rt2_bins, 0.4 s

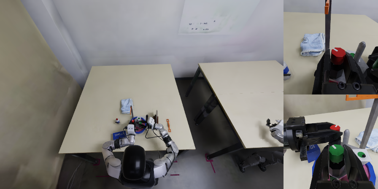R 333 -11 169, 29 95 -8, 96 -29 -1, 22. L 353 47 172, 100 -2 -8, -2 -100 -4, 21. Camera -65 -41 1072, 62 1 -79, 0 -100 -2

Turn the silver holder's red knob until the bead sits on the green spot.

0 128 128 128 128 128 127 142 129 128 128 128 128 129 142
